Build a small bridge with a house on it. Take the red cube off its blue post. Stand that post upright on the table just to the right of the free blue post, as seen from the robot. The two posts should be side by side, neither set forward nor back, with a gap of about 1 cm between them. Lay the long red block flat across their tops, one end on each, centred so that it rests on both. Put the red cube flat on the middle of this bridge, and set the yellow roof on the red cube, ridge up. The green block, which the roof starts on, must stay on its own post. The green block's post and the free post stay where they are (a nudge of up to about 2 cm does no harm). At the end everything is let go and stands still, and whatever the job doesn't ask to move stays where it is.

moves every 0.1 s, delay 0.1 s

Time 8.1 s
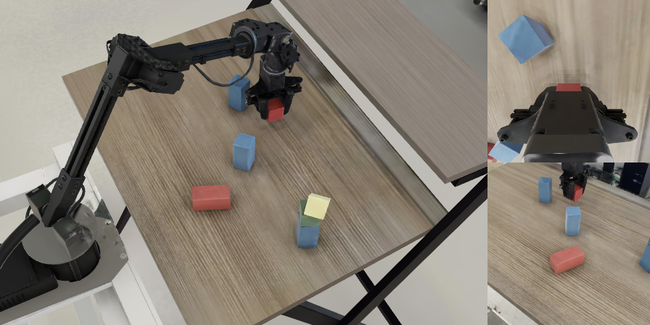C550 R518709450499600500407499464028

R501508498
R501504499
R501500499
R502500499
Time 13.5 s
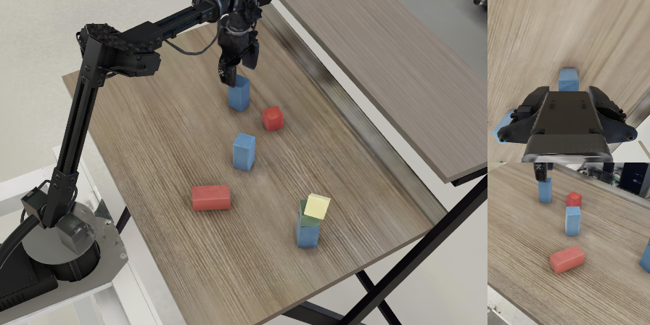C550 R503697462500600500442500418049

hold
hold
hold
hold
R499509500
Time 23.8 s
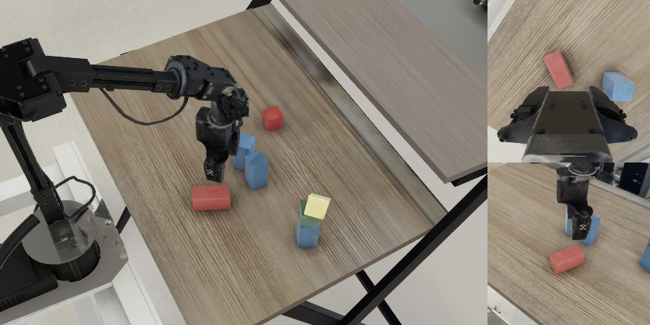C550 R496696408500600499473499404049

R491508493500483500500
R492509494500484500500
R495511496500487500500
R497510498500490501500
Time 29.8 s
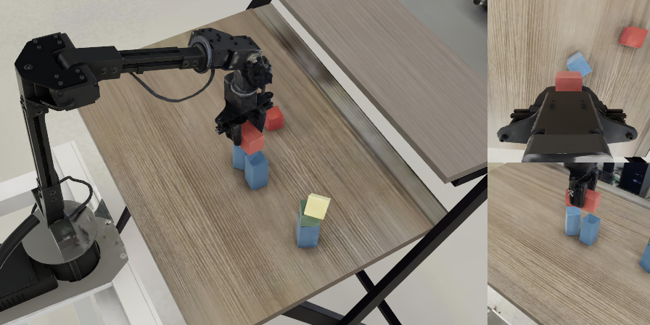C550 R506691420499600500417499444028

R506508508500510499490
R504504507501506499490
R502504504
R500505502
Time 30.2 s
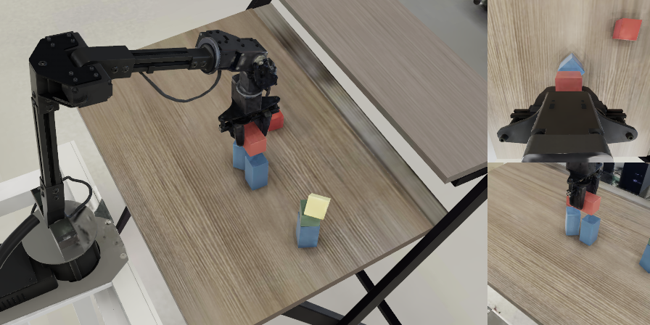C550 R507694422498600500411499454028

R498507501500501500490
R498507501499502501490
R498506501
R500502500
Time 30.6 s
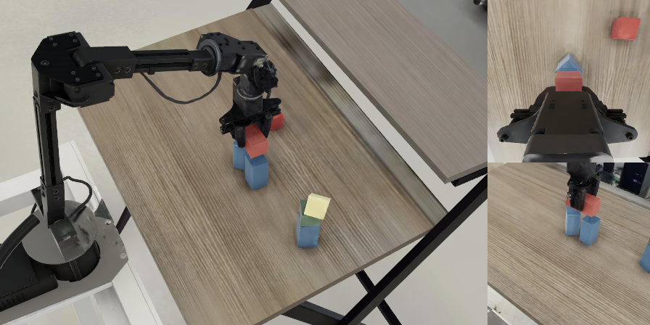C550 R507695422499600500411499455028

R500499500
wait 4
R500504501
R500507501
R500508501
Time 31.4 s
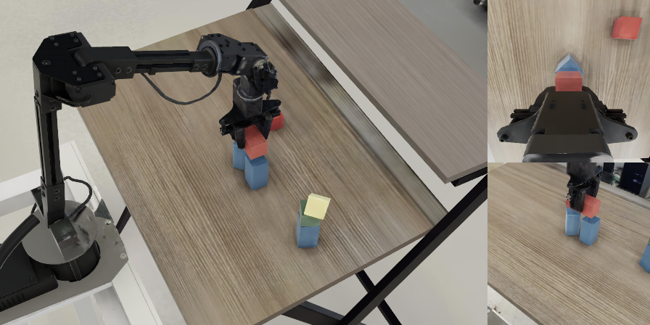C550 R508696422499600500410499455028

R500507501
R500507501
R500507501
R500504500
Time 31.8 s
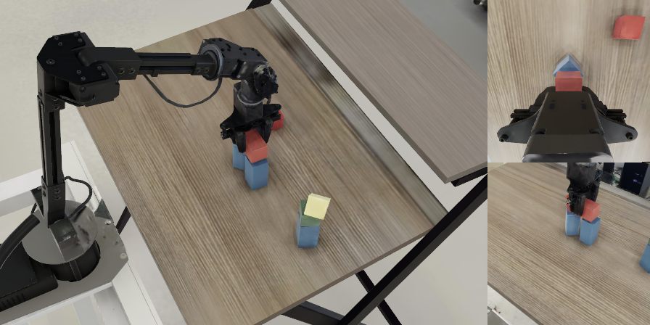C550 R508699422499600500410499455028

R500501500
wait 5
R499501500499500500523
R500500500500500499523
R500500500500500499518
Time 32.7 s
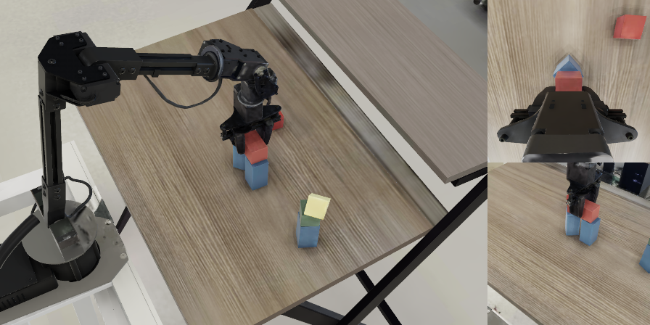C550 R508699422499600500410499456047

hold
hold
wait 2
R501488502
R502476502502500499500
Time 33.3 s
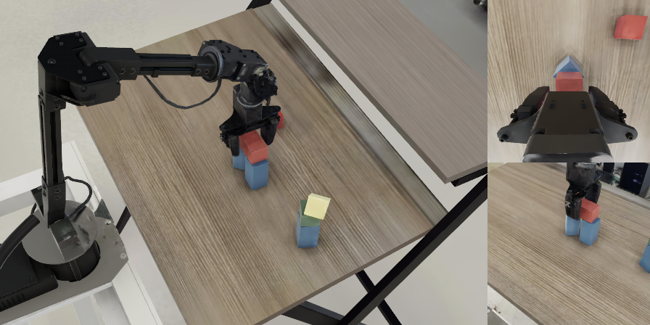C550 R507699422499600500410499456049

R501472506
R503470510
R507481522500501500500
R509492532499502501500
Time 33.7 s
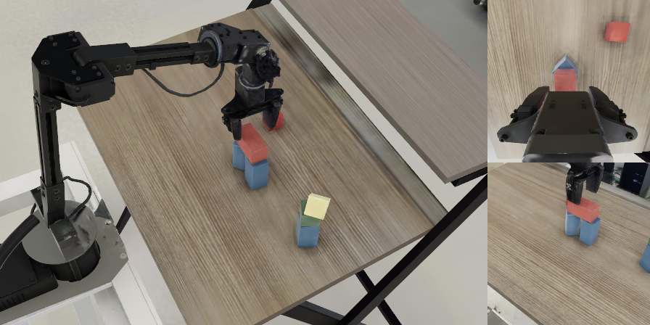C550 R510688426501600502409502458049

R507499526
R506506525498500503500
R509505529
R509506529
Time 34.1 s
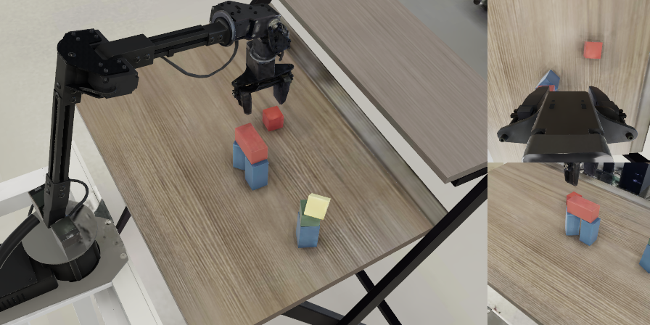C550 R513688436500600501409500459049

R507511527499500501500
R507513527499501501500
R507517523499501500500
R505521517500501500500
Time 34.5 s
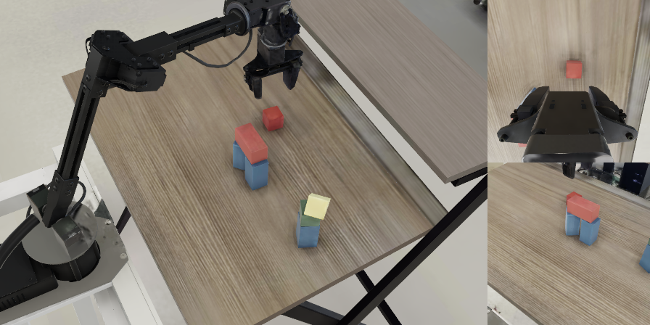C550 R517692448500600501408500460049

R502522508
R500520501499500501500
R499516498
R498511499
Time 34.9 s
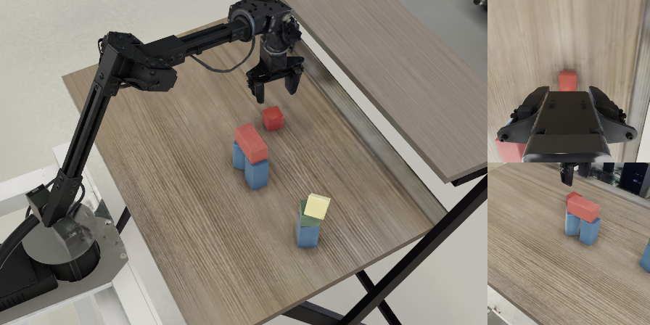C550 R518699451500600501408500461049

R499510499
R500509499
R500510499
R500509499
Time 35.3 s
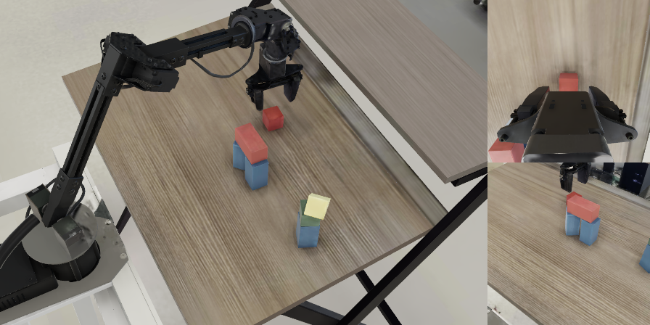C550 R518703450499600501408500461049

R499506499
R500505499
R500506499
R500504498
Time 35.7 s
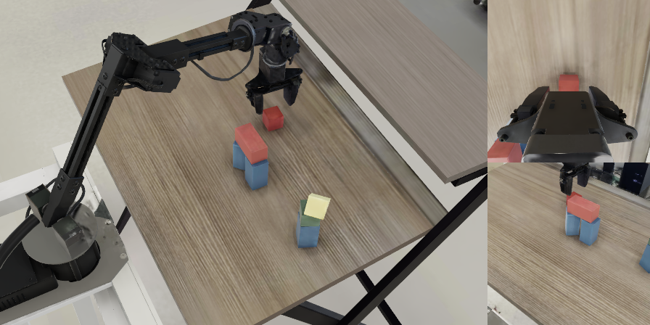C550 R518704450500600501408500461049

R501500498
hold
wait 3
R500507500
R500514500499500499500
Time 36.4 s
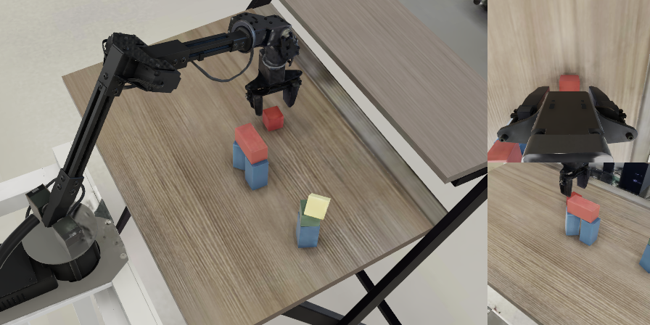C550 R518705450499600501408500461049

R500513500
R500512499
R501511498
R500510498
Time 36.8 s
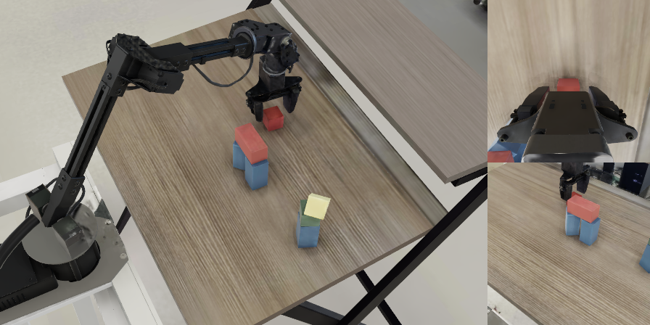C550 R518709451500600501408500461049

R500510498
R500507499
R500506499
R500506499
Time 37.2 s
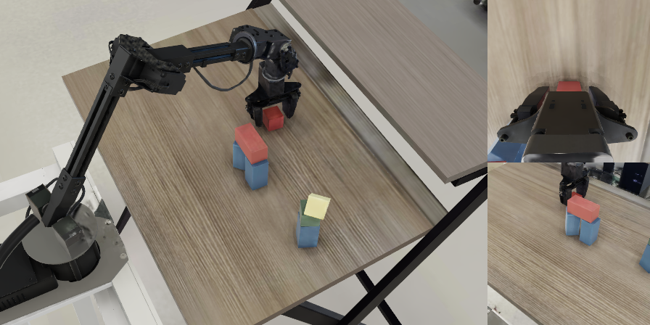C550 R518712450499600500408500461049

R500504499
R501501498
hold
hold
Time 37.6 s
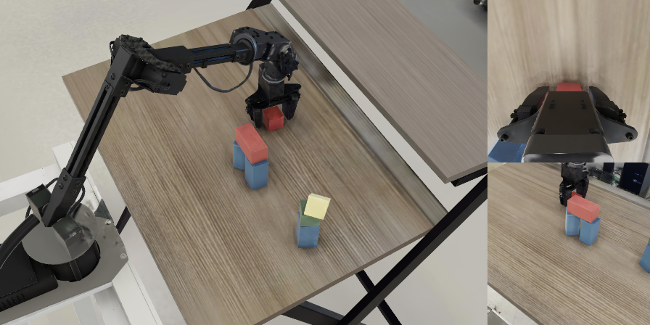C550 R518713450499600500408500461049

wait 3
R500501499500500500460
R500501500500499500460
R500500500500499500464
R501499500500500500473
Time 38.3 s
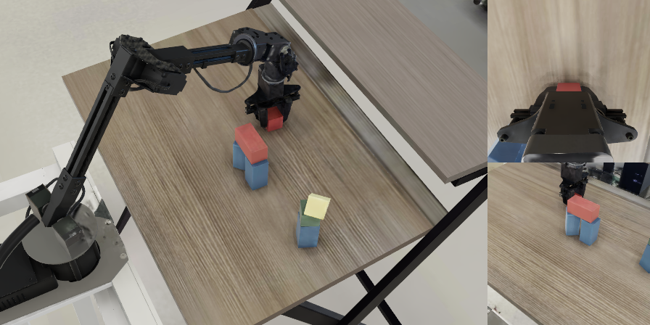C550 R518713450499600500408499461028

R501500500500501500473
R501500500500500500473
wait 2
R500486501500500499490
R501473502
R500462495
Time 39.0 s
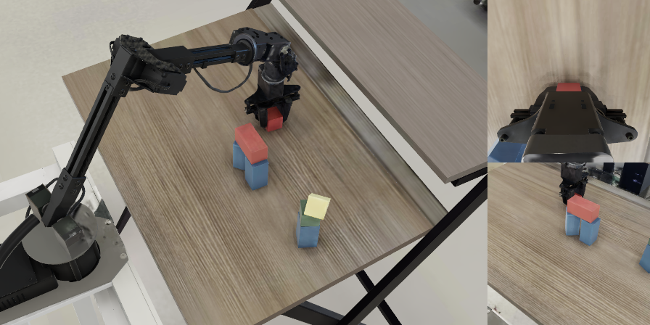C550 R517713450498600499408498461028

R502451489502499498490
R497450477501498498490
R492451467500498499490
R490461464
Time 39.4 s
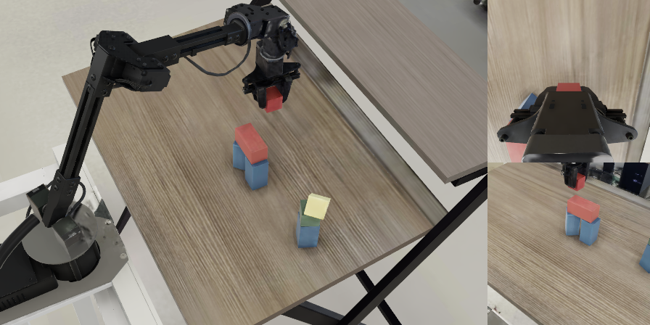C550 R516696445499600500409499459028

R491470467501499499490
R491480471
R492484474
R493488476501499499490
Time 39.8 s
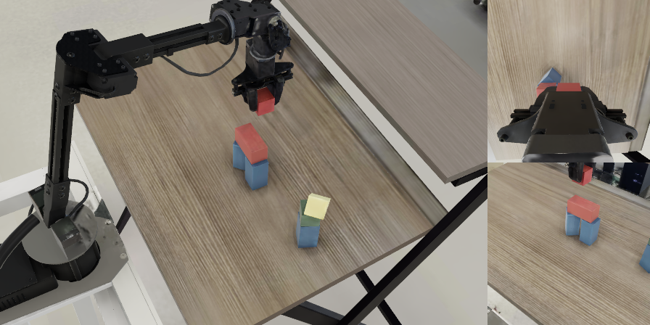C550 R512686433499600500409499458028

R494491476
R497494485
R498499488
R497504488500499499490
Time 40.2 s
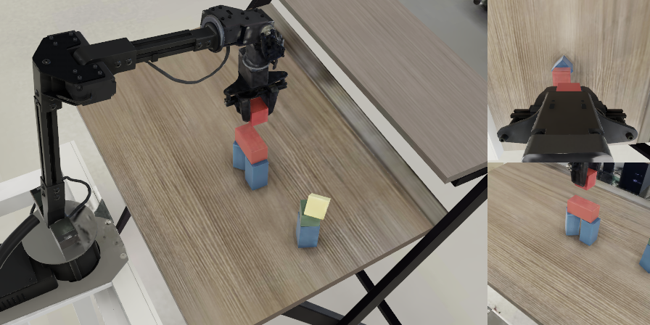C550 R509684426498600500410498457028

R497503488
R499504493
R501504497
R501505498
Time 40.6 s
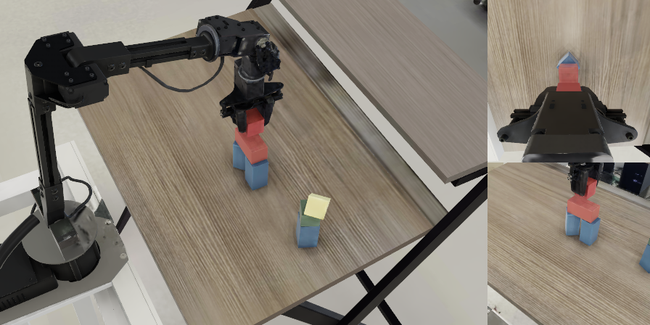C550 R508687423498600500410498457028

R501505499500499500490
R501506499
R501502499
R499499500
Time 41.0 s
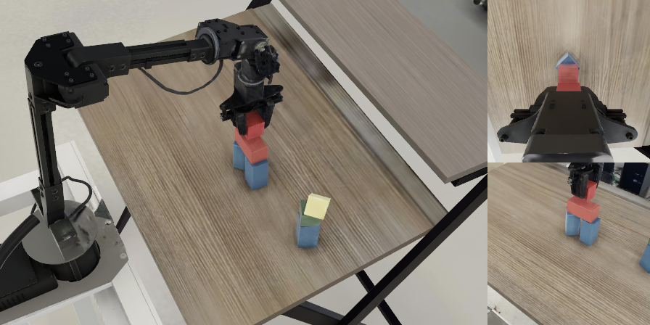C550 R508688423499600500410499456028

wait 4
R500504499
R500506499
R500508499
R501506500500500501490
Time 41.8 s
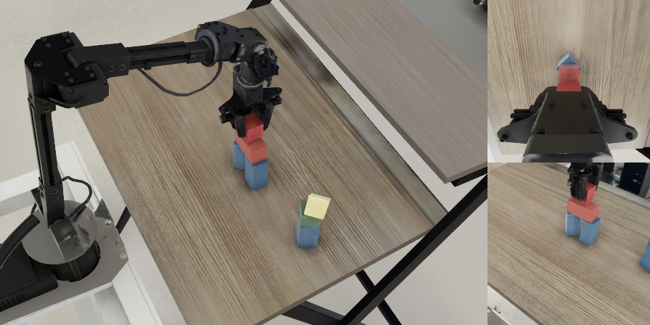C550 R508689422499600500410499456028

R501506500
R501507500
R500503500
R499500500
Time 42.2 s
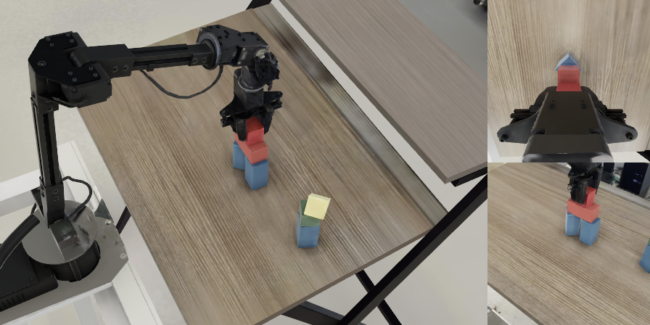C550 R508691422499600500410499456028

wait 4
R500501500500500500523
R500501500500500500523
R500500501501500500519
hold
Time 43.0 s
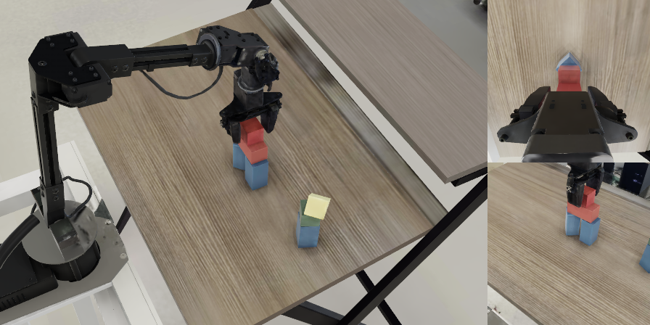C550 R508692422498600499410498456049

hold
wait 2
R501489500
R502479499500500499500
R503475496500504499500
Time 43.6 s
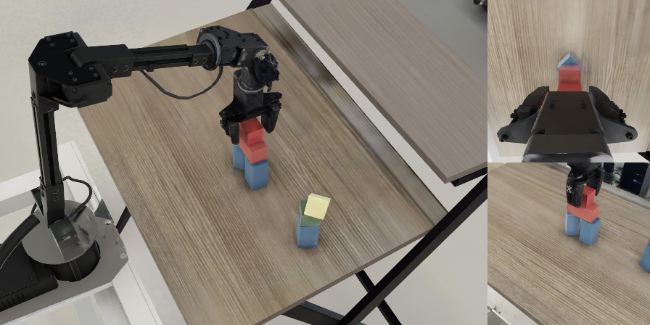C550 R507690422497600499410497456049

R506471493500508499500
R513478483500514500500
R519487475499518500500
R521491470498519501500
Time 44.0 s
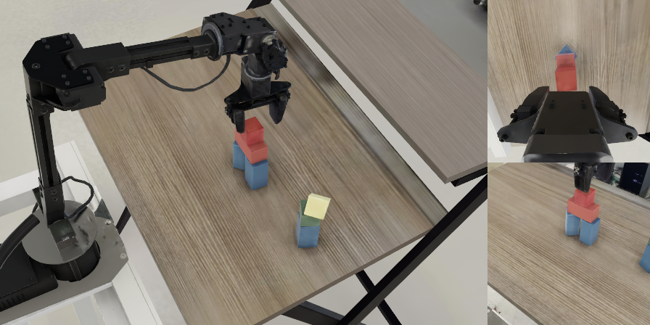C550 R512681417498600500405498469049

R521493469499519500500
R522496468499520500500
R522499467499520501500
R521501469499519501500
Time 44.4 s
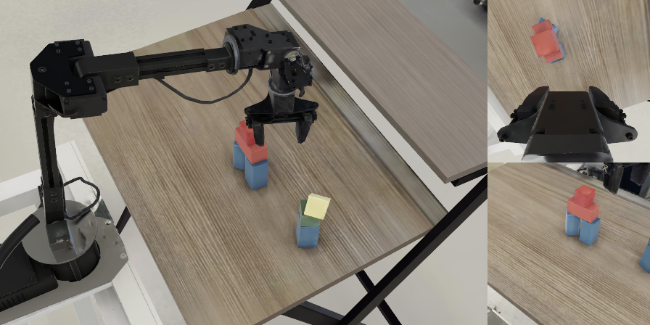C550 R520679405499600501400499495049

R520502471498518501500
R517504475498515501500
R514505478499513501500
R514506480499513500500
